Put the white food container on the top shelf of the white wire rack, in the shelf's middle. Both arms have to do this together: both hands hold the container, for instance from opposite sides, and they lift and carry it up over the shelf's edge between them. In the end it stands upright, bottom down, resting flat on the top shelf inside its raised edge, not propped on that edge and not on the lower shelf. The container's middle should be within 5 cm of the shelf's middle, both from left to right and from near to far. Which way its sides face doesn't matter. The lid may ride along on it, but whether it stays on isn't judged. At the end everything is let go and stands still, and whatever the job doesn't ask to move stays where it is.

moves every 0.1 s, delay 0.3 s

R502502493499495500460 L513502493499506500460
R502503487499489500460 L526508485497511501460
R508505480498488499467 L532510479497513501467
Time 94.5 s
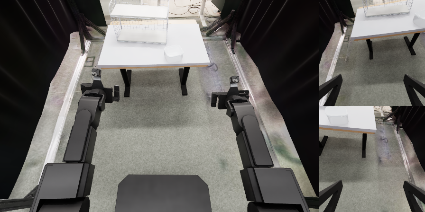C560 R575633346510556582599485498099e582605228 L439626351493551586599513500099e432605232

R508507477497489499487 L533514476496514501488
R504504480498489500500 L531513477496514501500
R505503481499489500500 L531510479497513501500
R506504481499489499500 L531510478497513501500
R506505480498489499500 L533511477497514501500
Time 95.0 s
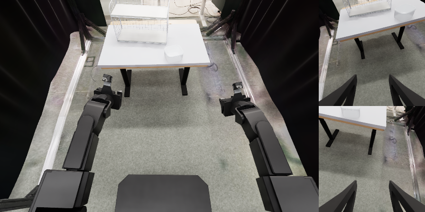C560 R576636339492559580597486520052e591602223 L454629344512554584597513478051e430605228

R503503487498493500500 L519509484498508501500
R503504487499493500500 L518508484498508501500
R500504484499490500500 L526509481497511501500
R506509477497489499500 L533512476496513501500
R503507485497493500500 L521510482497508501500
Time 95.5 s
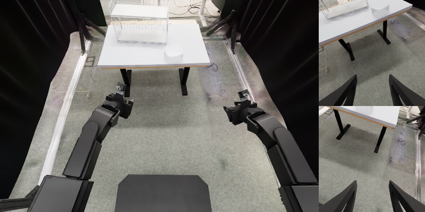C560 R578637332479559578592487536052e601597219 L466631337526555579591514461051e428605225

R502509485497493499500 L520510483497509501500
R499509482497489501500 L526510480497512502500
R504511477496488500500 L532512477497513502500
R509512478496489498500 L532511477497514501500
R504512477496488499500 L532512477497514501500
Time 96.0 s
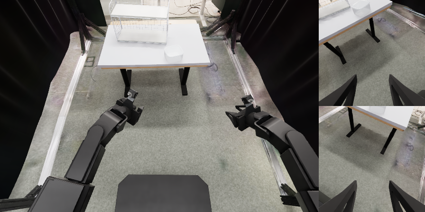C560 R579638325467561572586487550052e608592217 L478634330538558572583513445051e428605225

R503512478496489500500 L528512479497513502500
R506512478496488499500 L528513479496514502500
R505512477496487499500 L529514480496515502500
R506511480496489498500 L523512486497512502500
R506509482496488499500 L524512485497513502500
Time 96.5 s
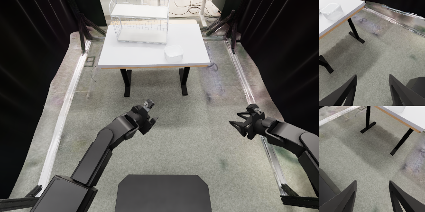C560 R581640315451563560571489569052e618584216 L497638319555561557565511425051e428604227

R504508482497486499500 L528513481496516502500
R507507489497490498500 L521511486497512502500
R505503494498489499500 L520510488497512501500
R503503492499487500500 L522510485496514502500
R505503494498490499500 L518509488496511502500
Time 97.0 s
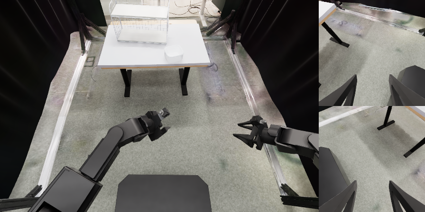C560 R584645304440567544555494583052e625577219 L509641312566564540545510411051e428604234

R505503495498491498500 L516507491497511501500
R502502496499490499500 L517508489497512501500
R503502497499491499500 L515507492497510501500
R504501499499493499500 L512505493497507500500
R502501499499493499500 L510506493497508501500
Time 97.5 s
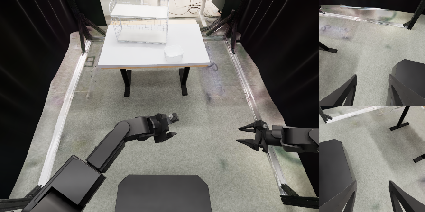C560 R584646300433567531538496592052e629573224 L516644306571566524526507404051e429603241

R502501499499492499500 L509506493497509501500
R501500500499491499500 L510505496498509501500
R503500501499491499500 L509504495498509501500
R502500502500494499500 L507505495498506501500
R502501501499492499500 L506505496497509501500
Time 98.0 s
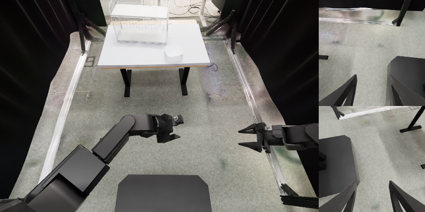C560 R585647297429568518523498597052e630570231 L521645304573567510509504401051e430601250

R502501499498488499500 L506505494496514501500
R502499505499493499500 L504503501498508501500
R503498506 L502503502
L502505495
L501506493
